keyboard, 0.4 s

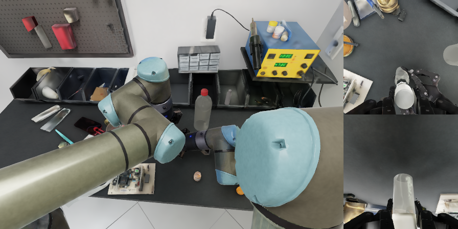R -48 706 400, -75 61 26, -26 8 -96, 35. L -52 567 387, 4 99 9, 91 -8 41, 31. Camera 761, -5 77 63, 100 6 0

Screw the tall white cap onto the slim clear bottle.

R> x35 L> d1 f16 w1 x30
